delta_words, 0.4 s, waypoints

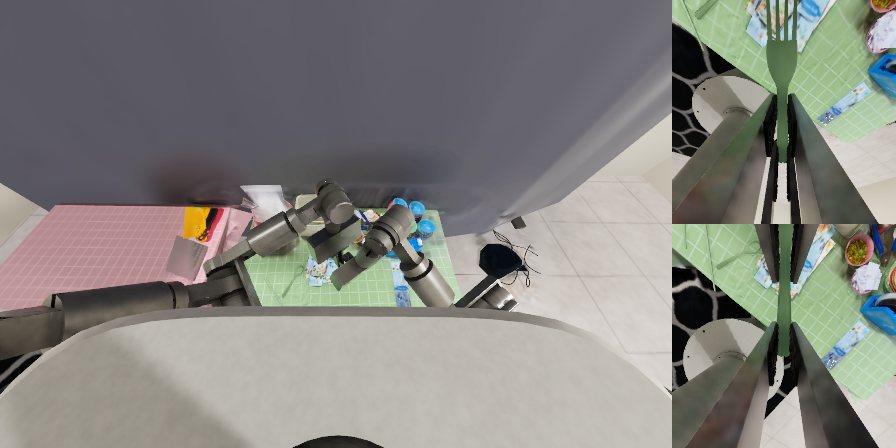R 52 712 285, -12 98 17, 80 -1 60, 9. L 15 717 335, 10 98 -14, 80 0 60, 9. Base. Camera 973, 0 82 57, 100 -1 0

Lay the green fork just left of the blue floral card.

R up 1 away 1 tipaway 0 close 9 L right 0 tipaway 0 open 51 B500500500
